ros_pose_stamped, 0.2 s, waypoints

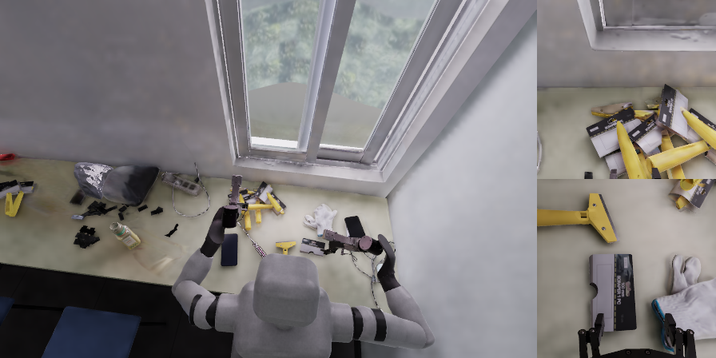R 375 -198 69, 29 58 -76, 96 -20 21, 71. L 514 220 137, 65 -2 -76, -1 -100 1, 42. Camera -99 48 1328, 54 3 -84, 8 -100 1
right_pose: {position: {x: 0.3750, y: -0.1979, z: 0.0685}, orientation: {x: -0.707, y: -0.617, z: -0.318, w: 0.131}}
right_gripper: {position: 0.0706}
left_pose: {position: {x: 0.5138, y: 0.2199, z: 0.1374}, orientation: {x: 0.938, y: -0.002, z: 0.346, w: 0.008}}
left_gripper: {position: 0.0421}

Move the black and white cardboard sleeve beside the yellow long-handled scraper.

right_pose: {position: {x: 0.3694, y: -0.1940, z: 0.0650}, orientation: {x: -0.697, y: -0.631, z: -0.314, w: 0.133}}
left_pose: {position: {x: 0.5121, y: 0.2182, z: 0.1377}, orientation: {x: 0.939, y: -0.002, z: 0.345, w: 0.001}}
left_gripper: {position: 0.0420}
